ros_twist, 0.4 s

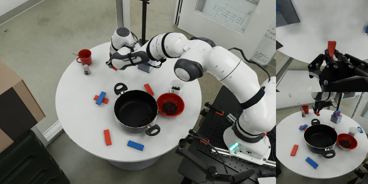R 834 -92 89, 31 -3 -95, 11 99 0, 29. Camera 170 679 1243, 30 -48 -82, -85 -53 1

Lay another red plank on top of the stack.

twist: {linear: {x: -0.039, y: -0.040, z: 0.068}, angular: {x: 0.01, y: 0.01, z: 0.40}}
gripper: {position: 0.000}
